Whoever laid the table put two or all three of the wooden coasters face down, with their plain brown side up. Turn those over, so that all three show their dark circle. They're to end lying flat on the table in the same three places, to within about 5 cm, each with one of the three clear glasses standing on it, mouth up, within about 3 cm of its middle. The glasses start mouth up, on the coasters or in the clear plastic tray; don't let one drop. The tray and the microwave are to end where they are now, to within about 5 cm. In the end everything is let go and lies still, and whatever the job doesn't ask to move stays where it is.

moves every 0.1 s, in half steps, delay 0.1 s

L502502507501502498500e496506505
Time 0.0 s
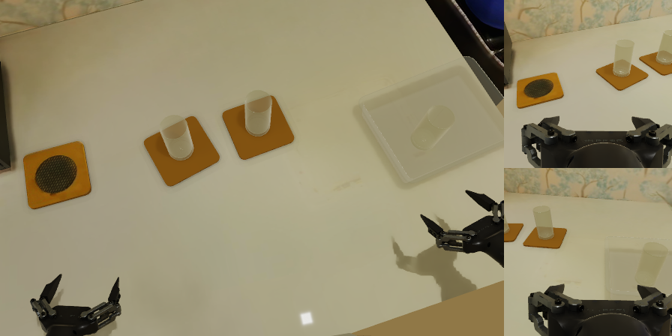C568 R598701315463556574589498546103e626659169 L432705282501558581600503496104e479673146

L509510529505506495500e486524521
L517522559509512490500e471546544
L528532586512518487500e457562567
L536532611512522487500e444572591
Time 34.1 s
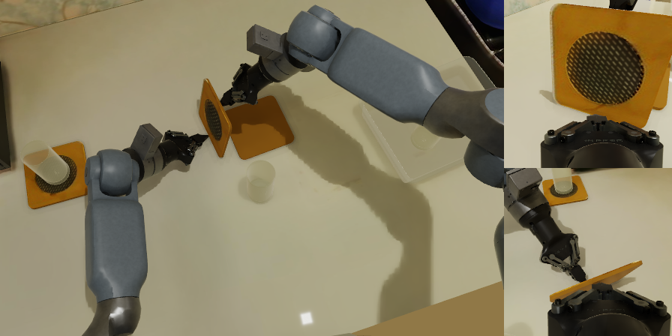C568 R488715378438579498497499600000e597640315 L480745372554562557573500432000e453694240

R534526522e502496501 L491504494
R525532515 L474504482e471496484
R511536507 L462504473e465496476
R488546491 L449508467
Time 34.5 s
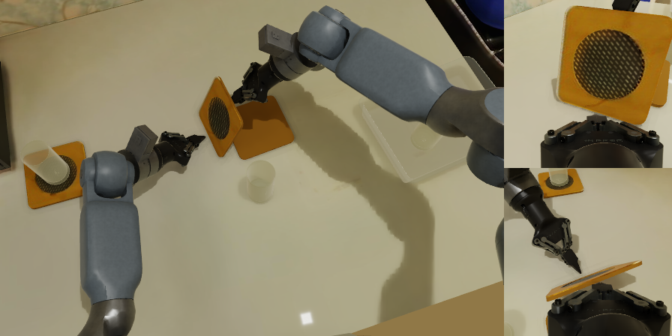C568 R493721381439579499497499600000e597641315 L474745370554562558573500432000e450693238

R474548482 L448506463
R479532484 L461504475
R478532484 L461504475
R465538482 L453504467
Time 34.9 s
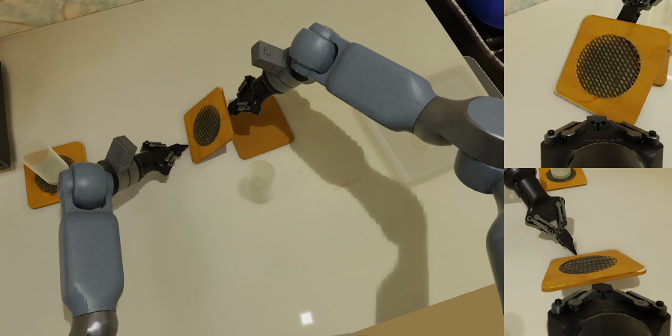C568 R489729379439579499497499600000e593645314 L467745364555561557572500431000e445692233

R463536475 L446504469
R461536475 L453504468
R458540478 L450504464
R463532475 L455506473
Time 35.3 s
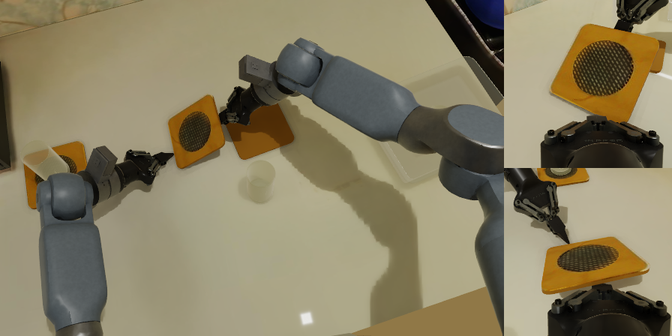C568 R481736374439579499497499600000e588648313 L455745358554561557573500431000e441691229

R471532478 L466506478
R473536486 L469504475
R490534491 L470506479
R515522506 L486506490
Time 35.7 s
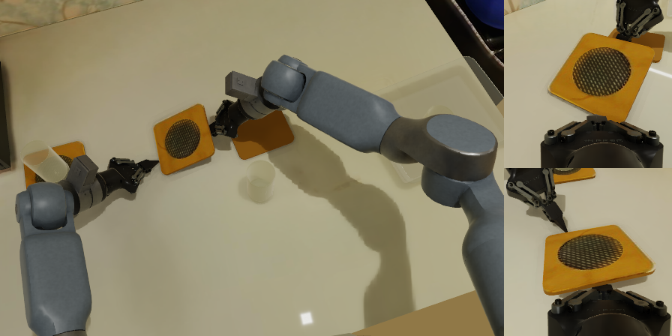C568 R475743369438579498496500600000e584651311 L448745354554562558573500432000e438690226

R539510525 L500506494
R539504523 L499506496
R532490521 L494494492
R526474519 L489482489
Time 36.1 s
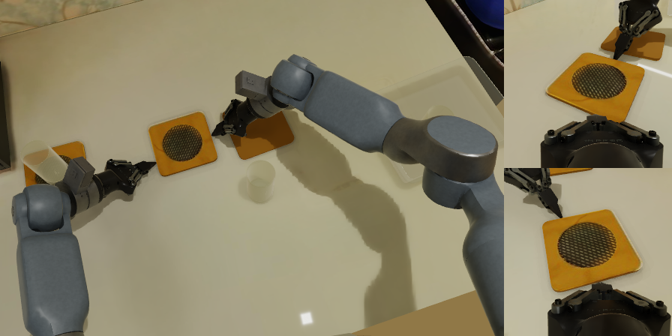C568 R483744374439579498497500600000e586651312 L448745353554562557573500431000e437690226

R517444515 L486452490
R508422508 L489428493
R495442503 L494448498
R492476498 L498484499e488494492
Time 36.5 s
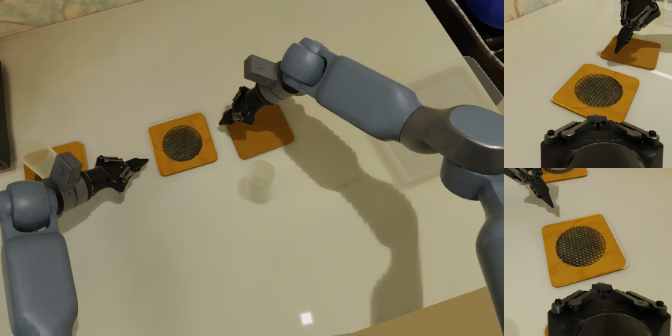C568 R486734377439579499498500600000e590647313 L445735352554562557573500432000e434688224

R496500493 L503504497e493496496
R499500496 L501506496
L501506496
L501506498
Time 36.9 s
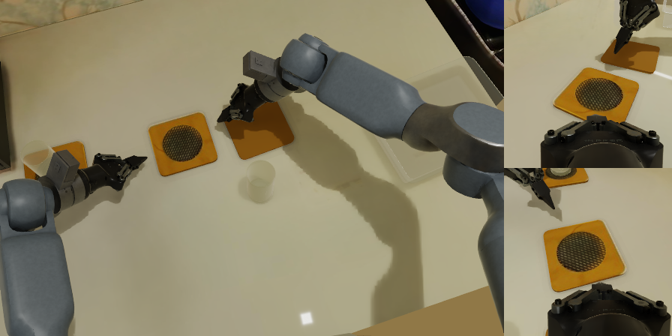C568 R485732376439579499497499600000e591646313 L445734352554561557573500431000e433688223

L501504498
hold
hold
hold
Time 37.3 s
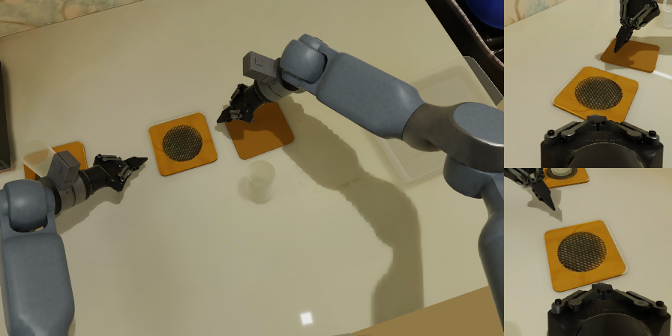C568 R485732376439579498497499600000e592646313 L445734352554562557573500431000e433688224

hold
R517502505499502502500 L519502507500506500500
R535504509499502504500 L537502516500514500500
R556508515500504506500 L557502526502516499500
R562506515500504506500 L562502529502514499500
R551506512 L552506521501510498500
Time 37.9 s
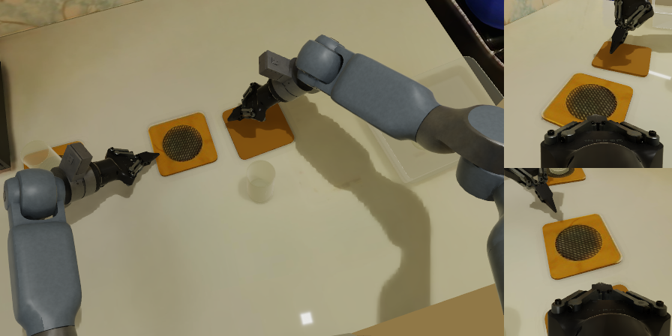C568 R496734379436577500499499600000e598647312 L456735356560561552566500425000e434687230

R545502510499502504500 L550502522500510500500e500492529
R553502512 L558504524500512500500e501490534
R562508515499504502500 L555500525501510498500
R558508516501504504500 L555504527501510498500
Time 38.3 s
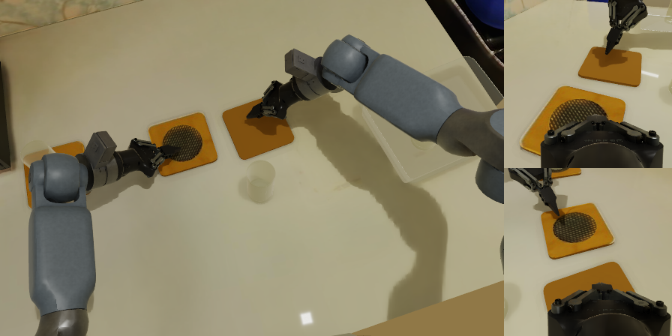C568 R507735381435576501501500600000e605647310 L467736360564560548560499420000e437687236

R556508513 L561506529502512501500
R556508513499502504500 L560504525502510501500
R557510518499504504500 L554508523501510498500
R554516515 L548512523501510498500
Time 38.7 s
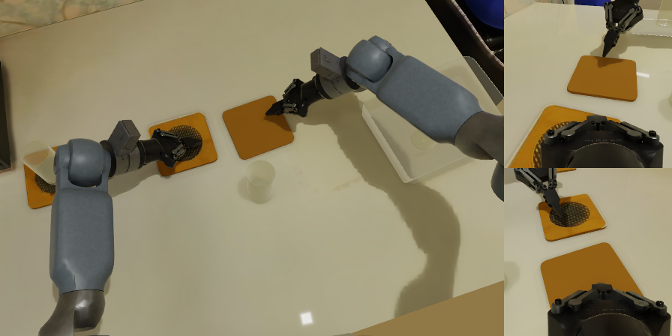C568 R517736384432573502502500600000e610648309 L479737366568560543554500416000e441686244

R548516513499504502500 L544512520500508500500
R536510512 L534510513500506500500e504490524
R527512507499502502500 L526510511500506500500e500488523
R521512508 L516514511500506500500
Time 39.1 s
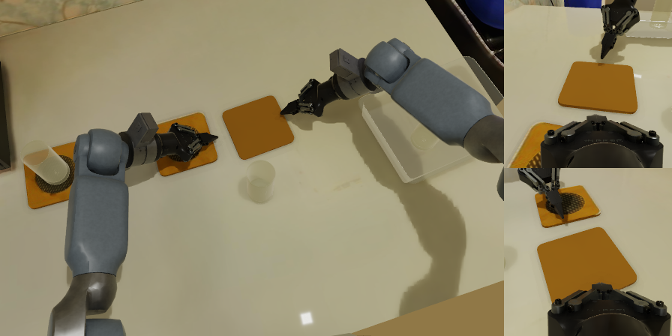C568 R525739386431572503503500600000e612649307 L487740369570559540550499413000e443685250

R519514505499502502500 L514512510500506500500
R514510504 L513510506
R510508503 L511506505
R507506504499502502500 L509506505502504501500
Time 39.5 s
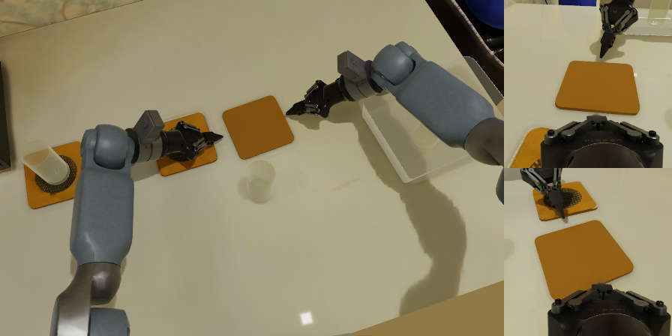C568 R529741386430572503504500600000e612650307 L490742370571559538548499412000e445684253

R507506504 L509506505
R508508502 L509506505
R508506502 L509506505500504500500e496490514
R502504501 L505502504e492488512
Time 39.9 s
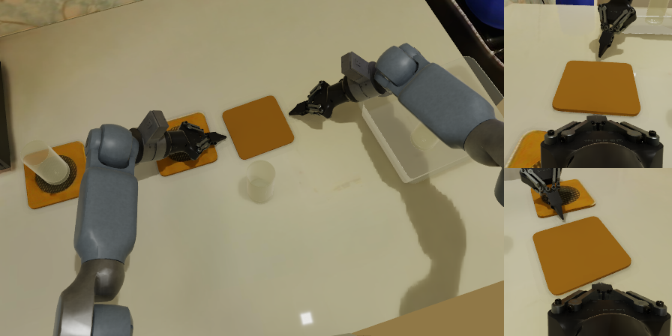C568 R530742387430571504505500600000e612651307 L492743370572559536545499411000e445683254

L497500503
hold
hold
hold
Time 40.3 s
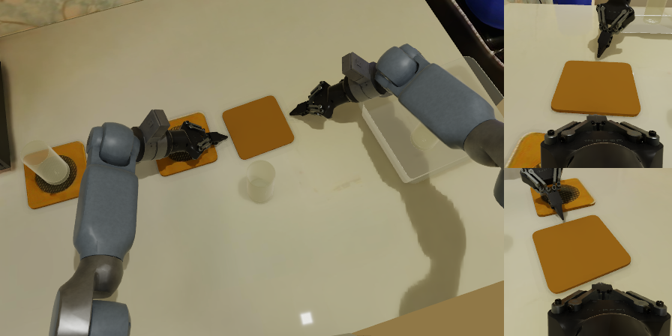C568 R530743387430571504505500600000e611651307 L492743371572559536545500411000e445682255

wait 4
R499506498 L503506503
R495514496 L505512504
R491514494 L504514499
R488512492 L499514496
R486506490 L497512495
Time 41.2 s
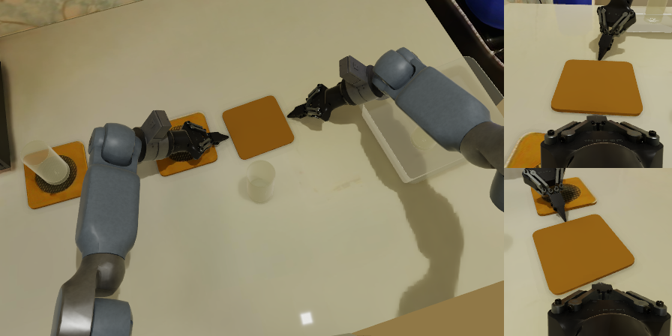C568 R529744386430571504505500600000e611652306 L492745371572559536545500411000e445682256

R485506488 L498514493
R483506487 L502510494
R487504488 L504508495
R483502487 L507506496
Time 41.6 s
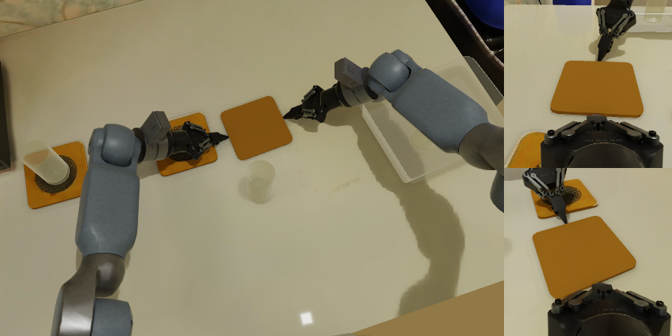C568 R526744386430571505506500600000e611652306 L492745371572559537545501411000e445682256

R476500481 L514504495
R470498479 L518500496
R465494476 L521498498e495500496
R457486474499494504500 L523496498e496498499
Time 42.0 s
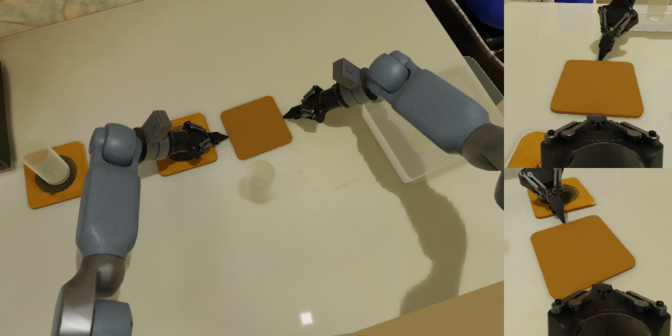C568 R526744386431572506508499600000e613652306 L492745372571560537546500411000e445682256

R451476474499494504500 L524496496
R454462473498492506500 L524496496
R454450473500492506500 L524496496499502502500
R452440472500492506500 L524496496496504507500
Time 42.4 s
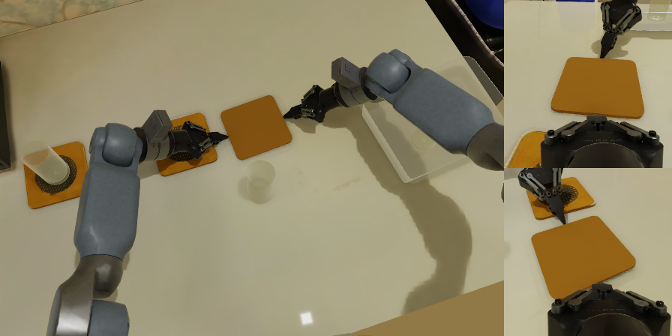C568 R526741385433574507509499600000e616650306 L492745372570561537547500412000e444681256

R450434472500492508500 L524496496493504511500
R448430471500492508500 L522498496492504514500
R447430467498492508500 L520498495493504517500
R443430466498490506500 L516500494491504518500
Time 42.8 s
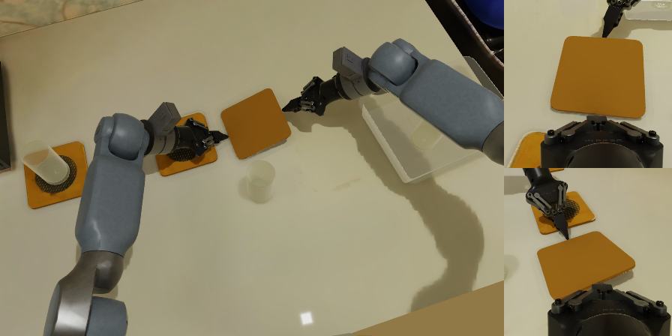C568 R524730384431572507510499600000e620646305 L492745372562571533547500412000e443680257

R441434465499490504500 L514502494491504518500
R438442462499492504500 L512502495492504512500
R440452463499494504500 L512504495494504509500
R442464461497494503500 L510504494
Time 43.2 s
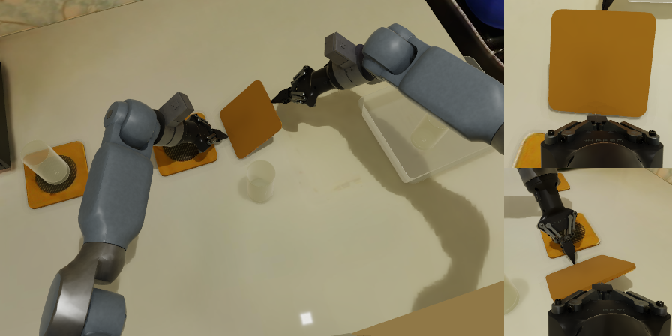C568 R515717381430571507508498600000e621642306 L491745371555579529546500411000e443678260

R446474462 L510506494
R449482467 L508506494
R451488468 L506506493
R455496469 L506508493
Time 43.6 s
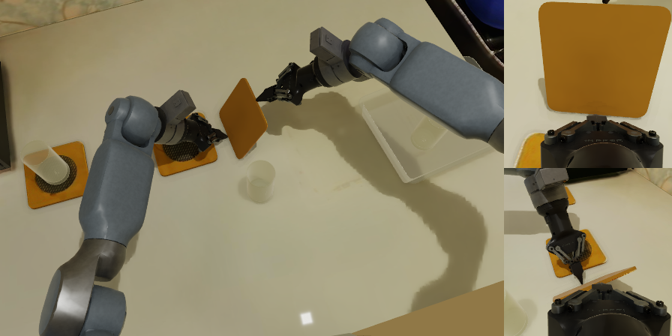C568 R506711378429570506507499600000e620641307 L491745372554579528545500411000e443677261

R458500470 L504508493
R462506471 L504508493
R466510472 L502508492
R473514476 L502510492
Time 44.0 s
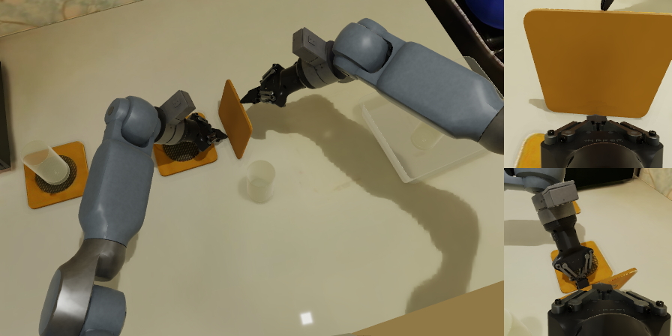C568 R498708375428569505506499600000e617641309 L491745372555579528545501411000e443677261

R477516479 L502510492
R482518481 L502510492
R484520483 L502510492e493498496
R488520484 L502510492e493498496
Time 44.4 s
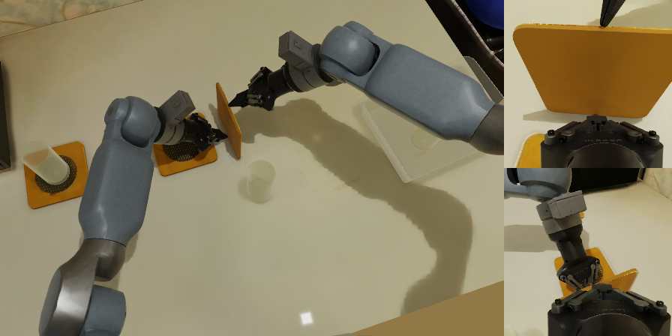C568 R493708372428569504505499600000e614642309 L491745372555579528545500411000e443677261

R491520487 L500510492
R495520488 L494482492
R495520488 L490454491
R498520491 L486432496
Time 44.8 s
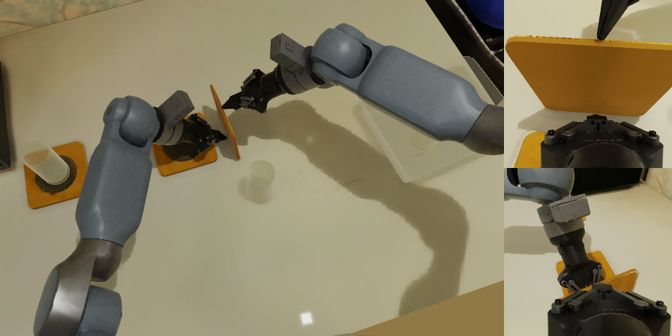C568 R489708371428569504505499600000e613642310 L490743370554580527545499411000e440676260

R500520492e496488505 L490422499
R502520492e498486506 L486422496
R507518496500500494500 L492446498
R505518495 L496446499
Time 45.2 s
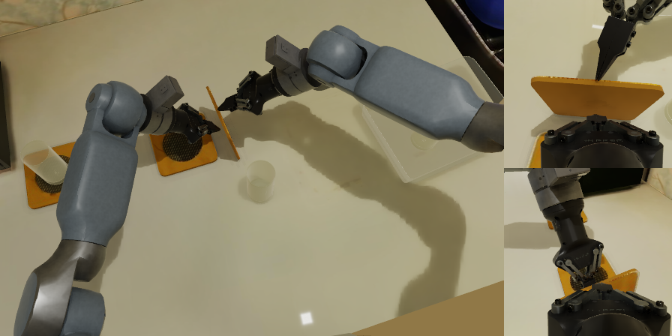C568 R488708370428569504505499600000e612641311 L487729370554579528545500411000e435672259

R504518495 L498440493
R502518494 L494434500e467472499
R505518495 L496452501e471474500
R500514494 L496474499
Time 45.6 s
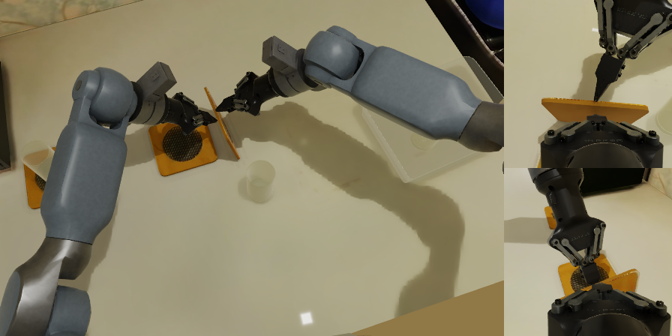C568 R486708370428569504505499600000e611640311 L486718369555579527545500411000e431669260

R496512493e494486507 L503482497
R493502494e494480509 L503490497
R497492497 L504494499
R497492497 L504496499e486486498
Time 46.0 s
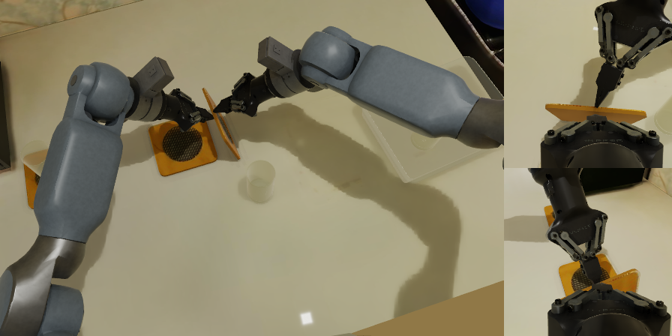C568 R485708369429571504505500600000e610638312 L485716369554579528545500411000e429667260

R498486499 L505496497e484484500
R502484501
R506482502
R507484504e507476504
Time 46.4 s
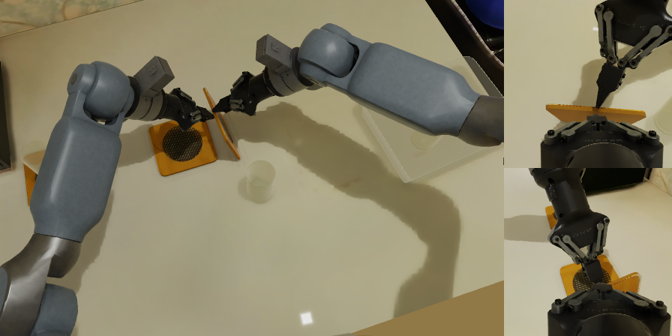C568 R485706369430571504505500600000e610636313 L486716369555579527545500411000e428665260

R505486504e505472505
R505486504
R505488504 Le486484498
R505492504 Le485484500
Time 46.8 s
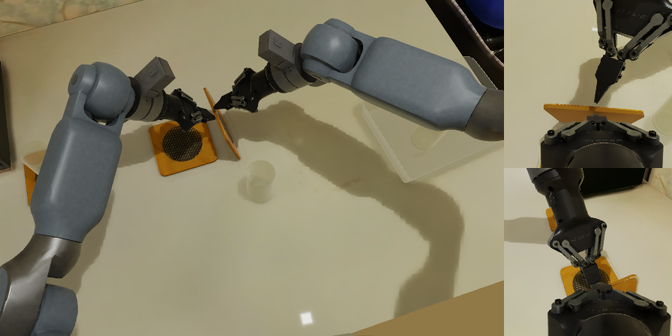C568 R486704369429571504505500600000e611634313 L486716369555579527545499411000e428665260

R504496501 L496500501
hold
hold
hold
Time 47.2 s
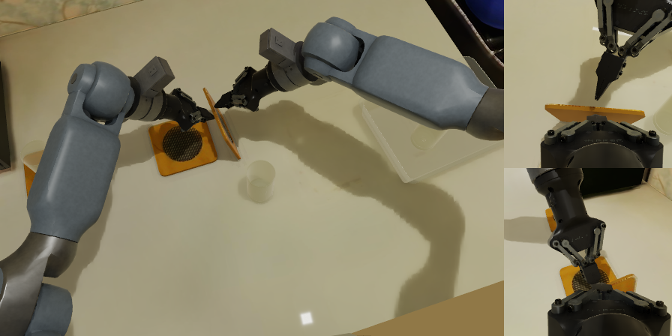C568 R486703369429571504505500600000e611633313 L486716369555579527545500411000e427664260

hold
hold
hold
hold
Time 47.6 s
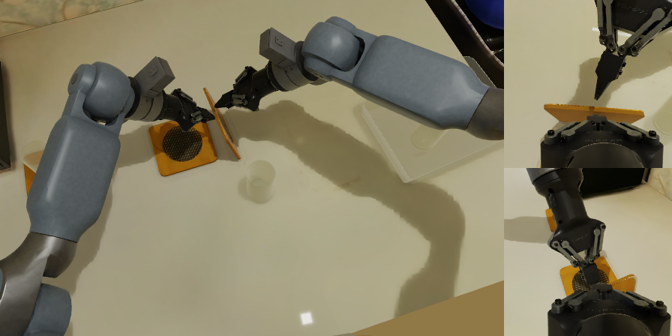C568 R486703369430571504505500600000e612633313 L486716369555579527545500411000e426664260

hold
R526506511
R554514521
R553516525
R533538517
R517562505
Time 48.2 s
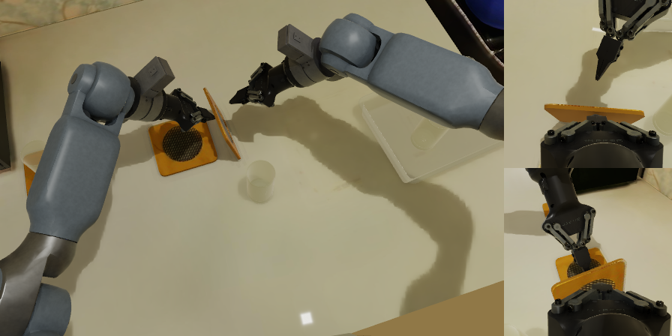C568 R495706373429570504505499600000e615634312 L486716369555579527545500411000e426663260

R522580504
R514554504 Le490488499
R504552501 Le488486499
R496564499
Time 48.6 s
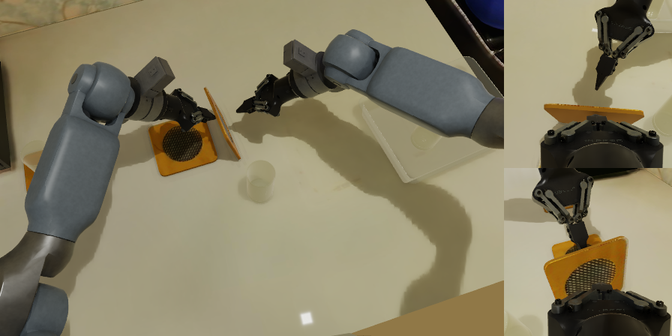C568 R497717374429570504505499600000e613638311 L486716369555579527545500411000e425662260

R499582496
R502560499
R498556499
R492566500
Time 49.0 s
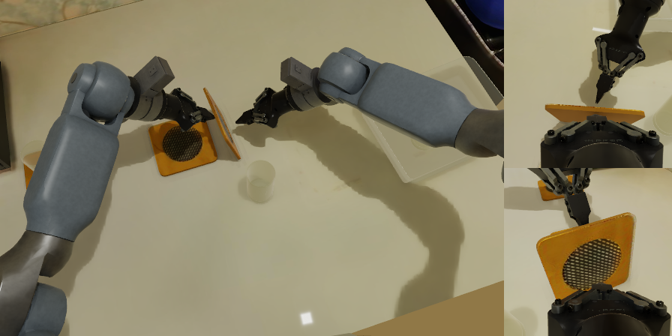C568 R497729373429571504505500600000e610643311 L486716369555579527545500411000e425662260

R491580494
R491568495 L496500501
R490554497 L494502498e488488497
R491532495 L485506496e484488491
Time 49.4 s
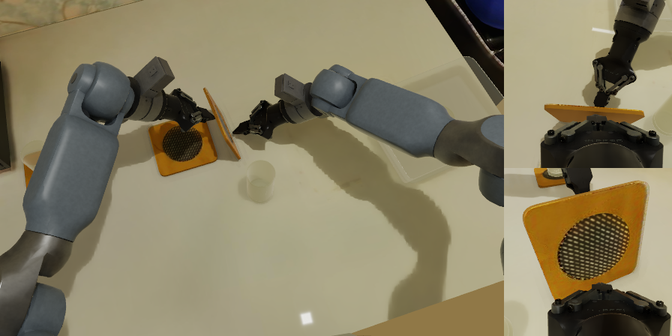C568 R494742372429571504505500600000e604649310 L486716368555579527545499411000e424661260

R495518496 L475508491
R503506503 L470516490
R512504503 L467526485
R530506510 L478536488
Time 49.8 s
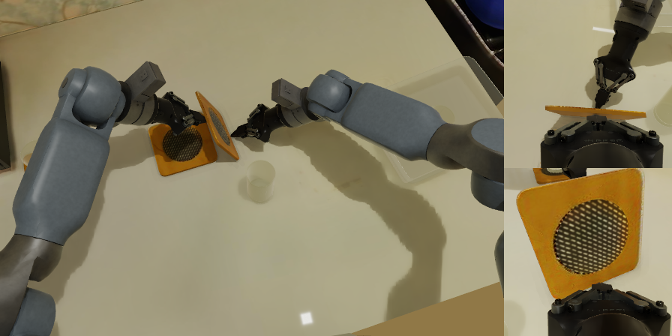C568 R494744372429571504505500600000e602651310 L480719367555579528545500410000e422661258

R543506516 L493540496
R560506525 L515544504
R567504527 L527548507
R548502521 L520534503
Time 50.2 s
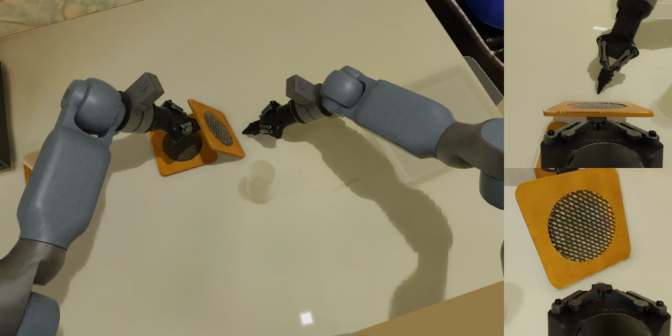C568 R504744376429570503504500600000e605650309 L482726367555579528545500411000e424663258

R548502523 L523534506
R556502522 L533540515
R559504526e517506492 L537538510
R557504526e512506493 L537542510
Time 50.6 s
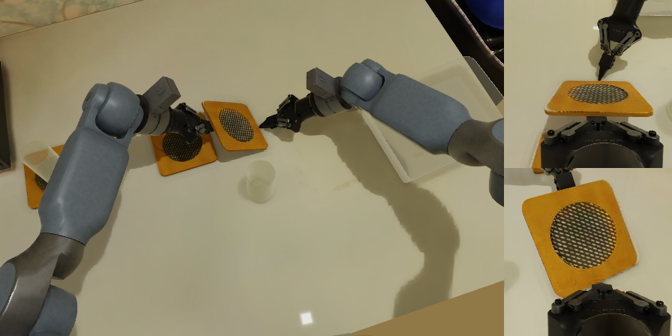C568 R515744381430571504505499600000e608649309 L489733369555579527544500410000e429666261

R556504522 L541544517
R551504520 L539536511
R542504520 L527536507
R538502514 L525540513
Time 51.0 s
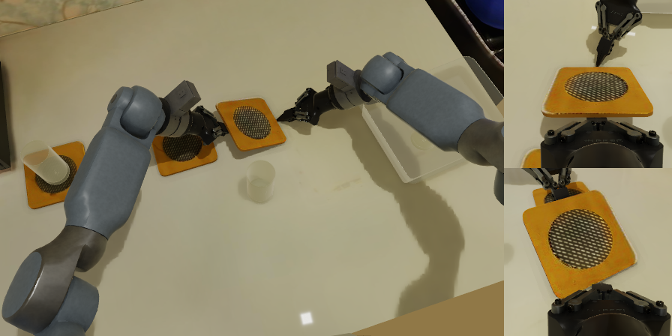C568 R524744384429571503505500600000e610649308 L495740373555579528545500411000e435668264

R529502514 L510534501
R516502509 L478526488
R505502504 L457516484
R502502501 L461506483
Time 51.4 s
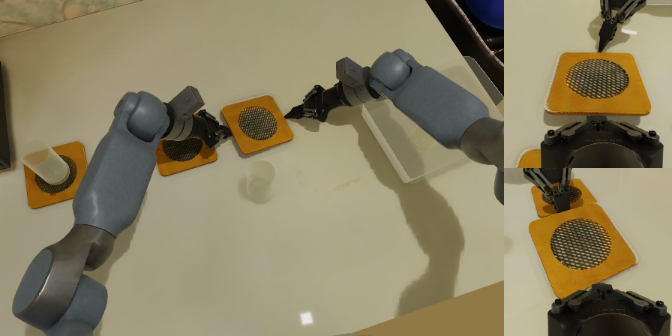C568 R527744386429571504505500600000e611649308 L493745372554579527545500411000e436669264

R508492502 L471486486
R514480504 L476474487
R517448507 L484448491
R511422507 L491426494
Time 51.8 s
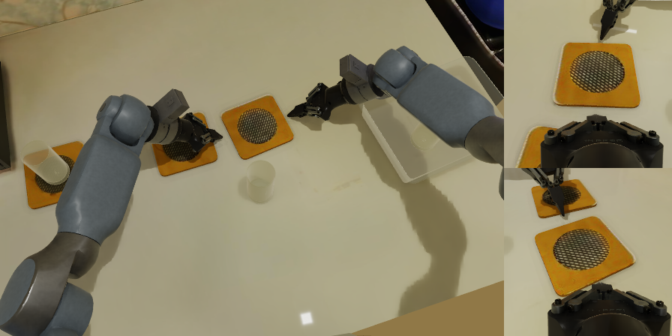C568 R530740386430571504506500600000e613647308 L487741369554580527545499411000e431668261

R499444504 L499444502
R492480498 L505476504
R496504493 L503502497
R499506496 L503502497
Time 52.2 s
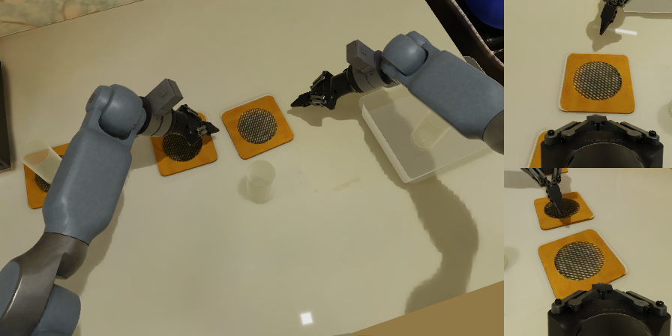C568 R530733387430571504505499600000e617643308 L487733370555579528545500411000e429666260

R499506496 L503502497
R499504498 L503502497
hold
hold
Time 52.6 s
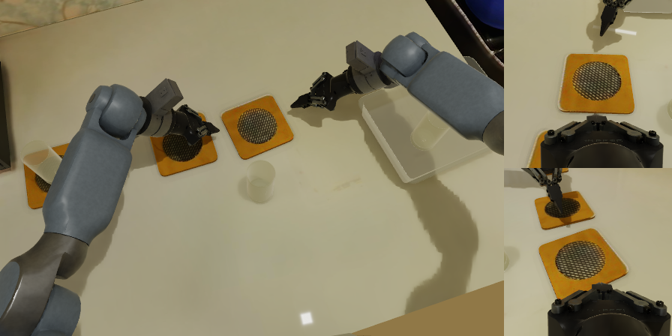C568 R530733387430571504505500600000e617643308 L487733370555579528545500411000e429666260

hold
hold
R513482497501508502540 L502488494503496497540
R525462492503516505540 L503474490506490493540
R542436484504518507540 L503456488508488492540
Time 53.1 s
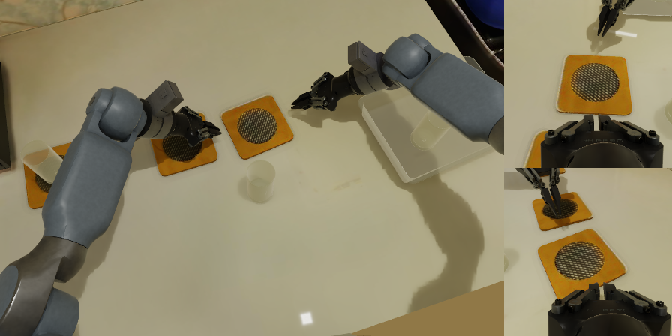C568 R534730387429570509512499599027e624641304 L487732368555577530548500412028e427667257

R542420476504516509540 L508442486508490492540
R551414472504516509540 L511434482508492492540
R557412474504516507539 L510434480510490492536
R555432473504514507524 L510446478508492494521
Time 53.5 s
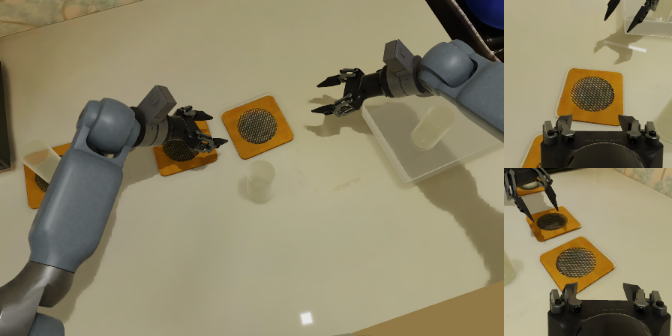C568 R547715383428566521526498597079e642635293 L489720364557572539555501417080e423669248

R550450476504512507511 L513456475506494493509
R552466475503512505500 L510458478508494494500
R559476475503512505500 L510466472507494496500
R561484475503510505500 L510470470505492495500e478496459
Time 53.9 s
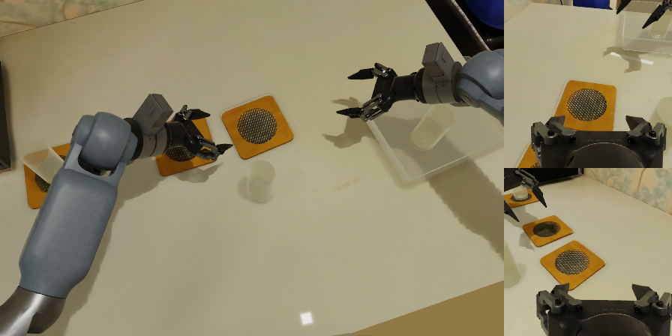C568 R558708379428563528534497594090e653630283 L491713360558569543559501419089e420671241

R563492474503512505500 L513470466505492495500e478494459
R565494476503512505500 L512478464505494497500
R565498474501512504500 L517482461505496495500
R565498476501514504500 L512484462505494495500
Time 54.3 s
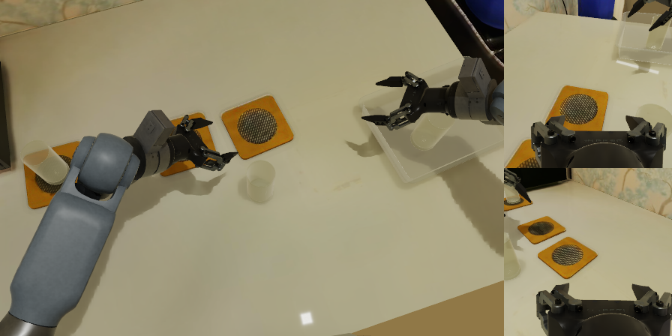C568 R573706374429559537544497590090e662626270 L494709351558565549563502423089e417671231

R565500476503512505500 L512488462505492495500
R565500474503512505500 L515490461506492493500e481488449
R569502475501512502500 L513494458506494493500e474480451
R540500484499508502500 L507498475
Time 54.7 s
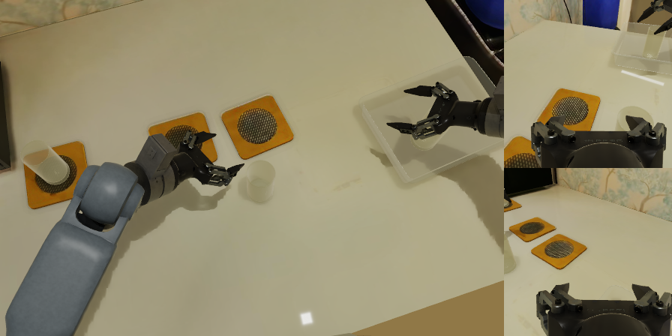C568 R587706369430557544552496586090e666622261 L496707343558560555568501427089e415672221

R537500485501508502500 L511498474502498499500
R551498481503510505500 L510494470505492497500
R575504477501514504500 L515498459505492495500e482478454
R543502487501508502500 L511496476505498497500e475468479
